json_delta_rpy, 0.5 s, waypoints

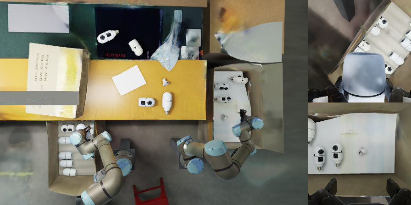R 307 -627 600, 0 1 -100, -100 1 0, 87. L 215 543 569, 0 0 -100, -61 79 0, 69. Camera 520 190 2660, -4 -8 -100, 0 -100 8

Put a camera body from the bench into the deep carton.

{"right": {"position": {"x": -0.1, "y": -0.2, "z": -0.1}, "rotation": {"roll": -0.1, "pitch": 0.0, "yaw": 0.0}}, "left": {"position": {"x": -91.5, "y": 101.7, "z": -139.9}, "rotation": {"roll": -0.3, "pitch": -3.0, "yaw": 10.8}, "grip": 0.33}}
